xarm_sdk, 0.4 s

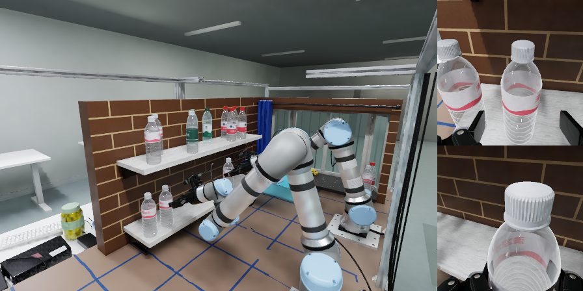R 659 -28 298, 83 35 -43, 39 -92 0, 66. L 678 364 259, 89 13 -43, 15 -99 0, 88. Camera -125 1032 774, 61 -76 -22, -78 -62 0
right.set_servo_cartesian([658.5, -28.1, 298.0, -179.9, -64.7, 22.8])
right.set_gripper_position(637)
left.set_servo_cartesian([678.3, 364.2, 259.3, -179.9, -64.8, 8.3])
left.set_gripper_position(850)

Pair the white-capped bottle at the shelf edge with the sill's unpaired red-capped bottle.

right.set_servo_cartesian([560.6, -72.0, 368.4, -180.2, -65.0, 23.0])
right.set_gripper_position(256)
left.set_servo_cartesian([678.4, 364.3, 259.6, -179.9, -64.8, 8.4])
